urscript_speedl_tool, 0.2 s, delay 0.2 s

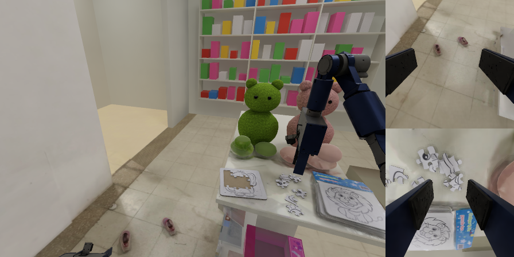R 337 345 485, 0 100 0, 42 0 91, 43. L -377 754 472, 1 66 75, 100 0 -1, 86. Base. Camera 404, 0 41 91, 100 0 0

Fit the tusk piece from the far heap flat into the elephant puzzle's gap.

speedl(in_tool([-0.007, 0.007, 0.026, 0.00, 0.00, -0.28]), a=5) # right
rq_move(128) # right
speedl(in_tool([0.000, 0.000, 0.000, 0.00, 0.00, 0.00]), a=5) # left
rq_move(0) # left
set_base([0.000, 0.000, 0.00])
